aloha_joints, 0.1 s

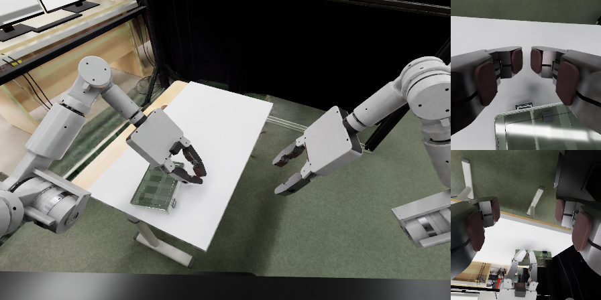R joints 147 -75 54 102 69 -111 -23, 460 -188 93, 4 42 -91, -100 9 -1, 101. L joints -130 -88 118 -83 -62 104 63, 477 86 43, -22 -61 -76, -94 35 0, 24. Torso joints 183. Base. Head 0 50. Camera 60 -1 717, 64 0 -77, 2 -100 1
[-2.261, -1.536, 2.054, -1.445, -1.081, 1.817, 1.099, 0.23, 2.574, -1.308, 0.943, 1.773, 1.204, -1.930, -0.401, 1.00, 0.183, 0.000, 0.000, 0.000, 0.000, 0.872]

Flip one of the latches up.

[-2.256, -1.529, 2.039, -1.435, -1.092, 1.815, 1.109, 0.59, 2.574, -1.308, 0.943, 1.773, 1.204, -1.930, -0.401, 1.00, 0.183, 0.000, 0.000, 0.001, 0.000, 0.870]
